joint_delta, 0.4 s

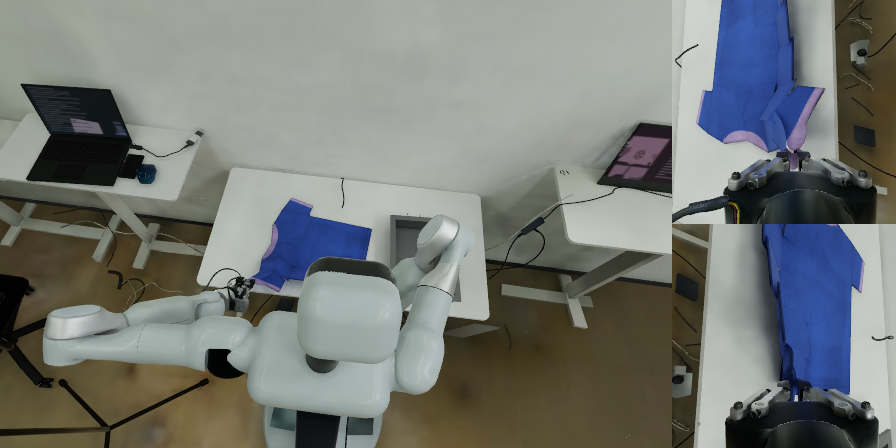R joints 34 74 -127 125 78 -23 64, 376 -87 89, 64 20 -74, 76 -2 65, 12. L joints 26 9 63 -132 1 21 -5, 307 300 127, 59 -21 -78, -80 0 -60, 10. Camera -128 -29 1466, 47 3 -88, 11 -99 2

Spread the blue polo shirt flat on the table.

R467506496493498501523488 L523487530510515503460490
